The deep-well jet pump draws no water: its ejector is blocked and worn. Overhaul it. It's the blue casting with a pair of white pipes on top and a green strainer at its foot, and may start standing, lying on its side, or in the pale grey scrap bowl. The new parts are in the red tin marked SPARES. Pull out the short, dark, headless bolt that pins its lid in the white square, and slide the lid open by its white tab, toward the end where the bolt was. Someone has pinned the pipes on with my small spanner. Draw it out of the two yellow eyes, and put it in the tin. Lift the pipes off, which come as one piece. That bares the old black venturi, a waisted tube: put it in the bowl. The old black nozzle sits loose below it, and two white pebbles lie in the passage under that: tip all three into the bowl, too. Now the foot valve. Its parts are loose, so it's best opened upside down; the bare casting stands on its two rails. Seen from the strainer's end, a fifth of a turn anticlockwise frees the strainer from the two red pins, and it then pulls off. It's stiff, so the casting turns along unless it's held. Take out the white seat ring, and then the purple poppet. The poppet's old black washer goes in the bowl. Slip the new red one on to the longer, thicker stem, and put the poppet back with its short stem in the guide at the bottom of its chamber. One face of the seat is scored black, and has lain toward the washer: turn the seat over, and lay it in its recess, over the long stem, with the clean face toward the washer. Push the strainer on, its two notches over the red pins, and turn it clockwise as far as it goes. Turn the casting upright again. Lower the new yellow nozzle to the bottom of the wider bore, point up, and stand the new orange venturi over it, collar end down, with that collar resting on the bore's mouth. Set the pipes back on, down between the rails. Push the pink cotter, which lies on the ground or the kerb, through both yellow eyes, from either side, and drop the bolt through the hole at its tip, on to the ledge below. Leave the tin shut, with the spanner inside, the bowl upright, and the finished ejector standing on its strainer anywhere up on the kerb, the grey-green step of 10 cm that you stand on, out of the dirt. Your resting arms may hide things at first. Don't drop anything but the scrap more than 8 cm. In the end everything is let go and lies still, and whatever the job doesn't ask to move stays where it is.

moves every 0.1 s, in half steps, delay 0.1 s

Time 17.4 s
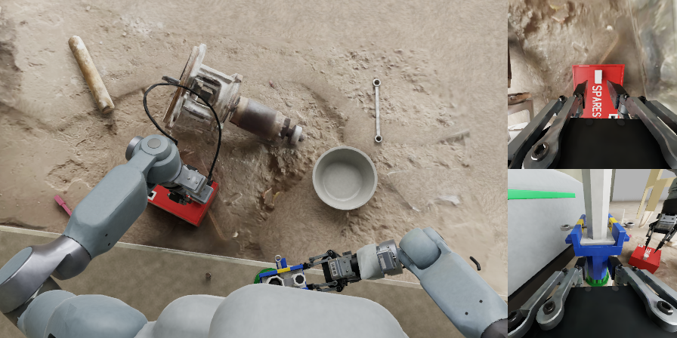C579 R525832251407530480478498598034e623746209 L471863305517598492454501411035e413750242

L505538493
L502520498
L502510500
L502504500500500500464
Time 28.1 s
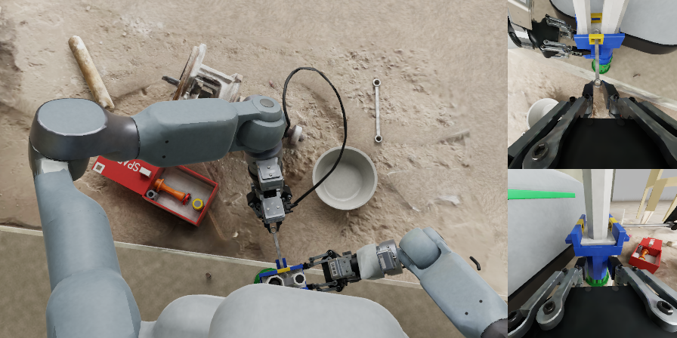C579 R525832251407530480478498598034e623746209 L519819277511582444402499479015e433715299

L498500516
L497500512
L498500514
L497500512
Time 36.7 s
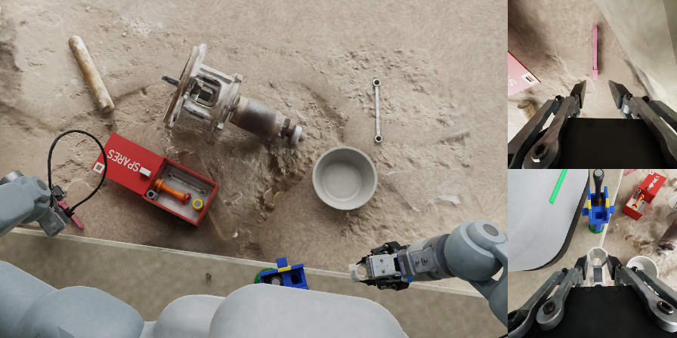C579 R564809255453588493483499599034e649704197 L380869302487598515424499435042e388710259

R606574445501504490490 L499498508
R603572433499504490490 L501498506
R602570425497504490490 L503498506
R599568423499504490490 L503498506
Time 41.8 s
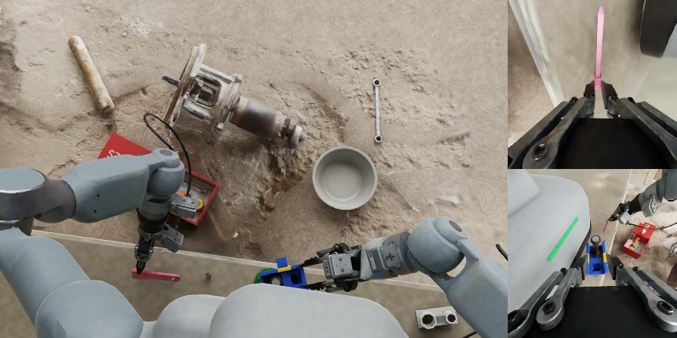C579 R529802253426566485480500598036e639726197 L439851257474573436494433426012e408727274

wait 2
R481516496 L499516504502496498490
R461534491 L499532506503492494490
R448546486 L499530504501494496490
R446548486500500498500 L498522500
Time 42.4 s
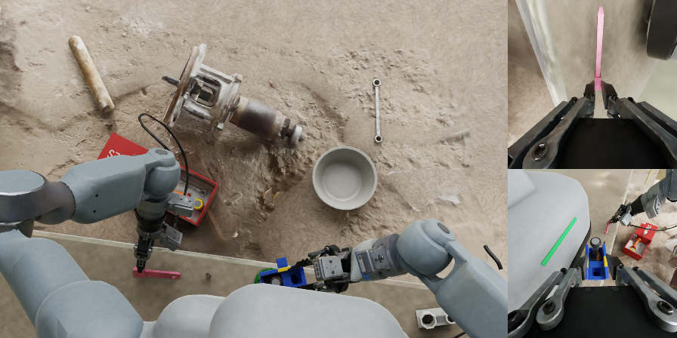C579 R524806252426566485479499598036e636730198 L439854257477574437495434425012e408728273

R459538491 L504512501500500498517e512496517
R471524493 L502504500500500500517e508490519
R488518499 L495498505500502502514
R494510499 L498500500
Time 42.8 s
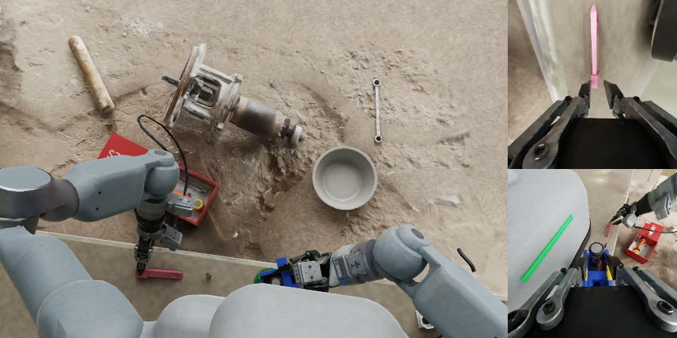C579 R517812250427566485479499598036e631737198 L439856257478574437495434425025e410728275

R500506500500502500464
R502504502500502500464
R502502500500500500475
R502502502500500500484
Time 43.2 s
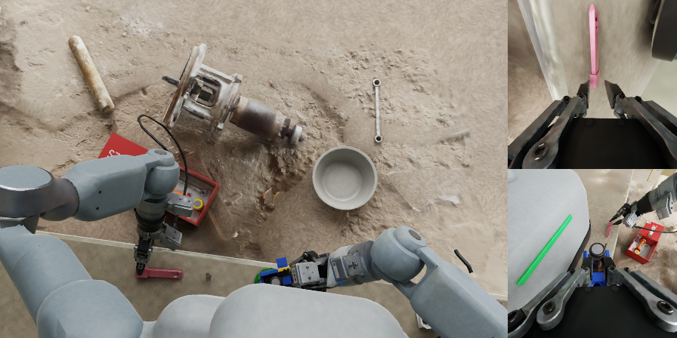C579 R516813250427566485479499598017e630738198 L439856258477574437495434425027e410728275

R502502502500500500484
R502502502500500500484
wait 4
R502482500 L503492508
R502462500 L506484513
R498446500 L506480519
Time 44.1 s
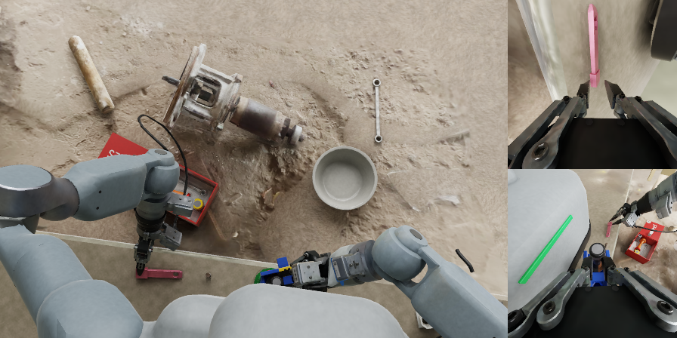C579 R516812250427566485479500598017e631737198 L440856258477574436495434425027e410728276

R496444500 L504480520
R506440513500502498490 L505474526e501474524
R516438528501506494490 L508466531e502466532
R541472568502514484490 L503476528
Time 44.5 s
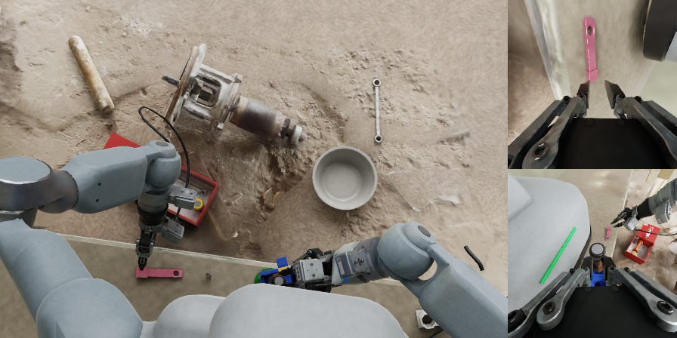C579 R518802251428568485481501598017e634734199 L441851261478574436495434425027e410725278

R558506592501520478490 L501490512
R570528608501522474490
R569534606499522474490
R567542605499522476490 Le506486517
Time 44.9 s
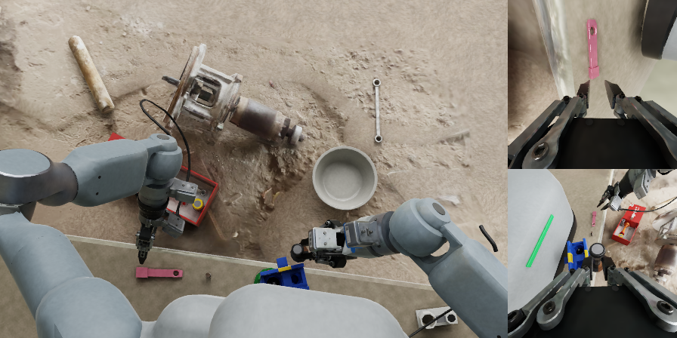C579 R530803268438579494495504600017e634734205 L441849264478574437495434425027e411722281

R567550601499522476490 Le509482521
R564564593499522476490 L497500504
R559572587499520478490
R554584580497518478490
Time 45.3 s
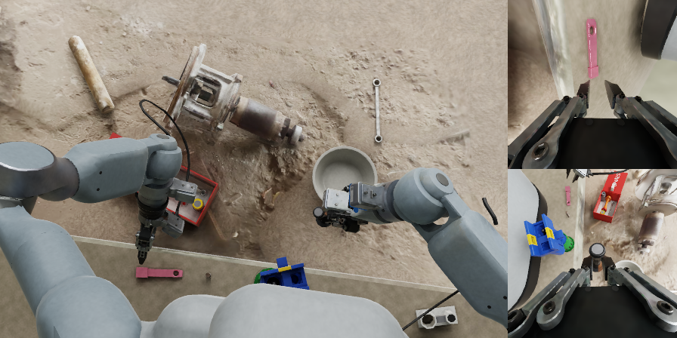C579 R542813286451587501509504599017e632737213 L441849264477574436496434425027e412721283

R552590578498518480490e456538540
R551594574498516482490e452540536 Le508488515
R551596570498518482490 Le508486517
R553596572498518480490 L494500503
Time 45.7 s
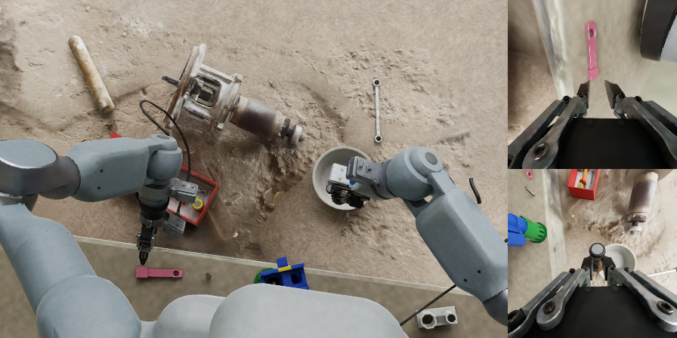C579 R553832304466594506523503597017e623745222 L442849264478574436495434425027e412720284

R551598568498516480490
R545582559498514484490
R538568548498512486490
R521536526499506492490e468516516 Le505490509
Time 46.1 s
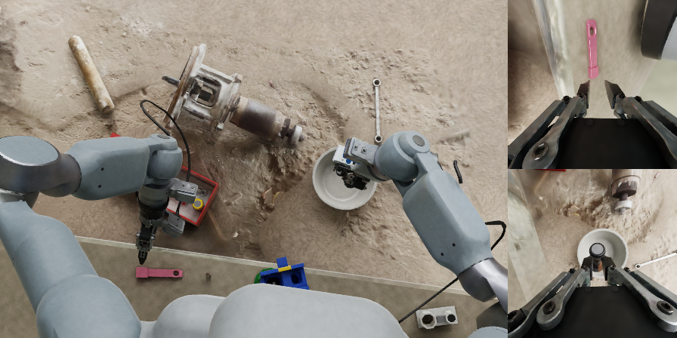C579 R562848315477597508533500594017e615749231 L441849264477574437495434425027e413719285

R505512507e484510502 Le505490509
L496498502
hold
hold
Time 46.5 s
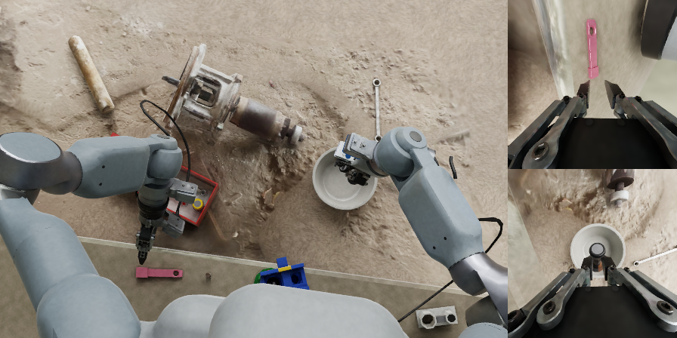C579 R565853318481598508535500594017e611751233 L441849264477574437495434425027e414718287

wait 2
R497522504
R497546508
R499562504
R504566501
R504562500
